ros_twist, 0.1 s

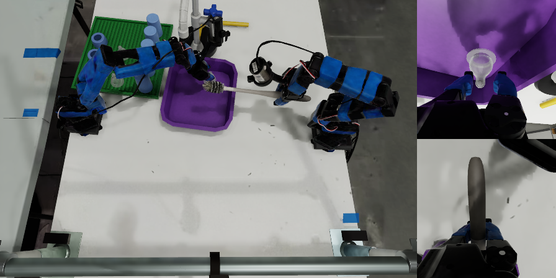R 46 -183 85, 8 18 -98, -100 -5 -9, 10. L 149 6 43, 21 -48 -85, 92 40 0, 24. Camera -276 -11 672, 33 0 -94, 6 -100 2

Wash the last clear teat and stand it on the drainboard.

right_twist: {linear: {x: 0.000, y: 0.000, z: 0.000}, angular: {x: 0.00, y: 0.00, z: 0.00}}
right_gripper: {position: 0.000}
left_twist: {linear: {x: -0.004, y: 0.002, z: -0.015}, angular: {x: 0.03, y: 0.01, z: 0.00}}
left_gripper: {position: 0.000}
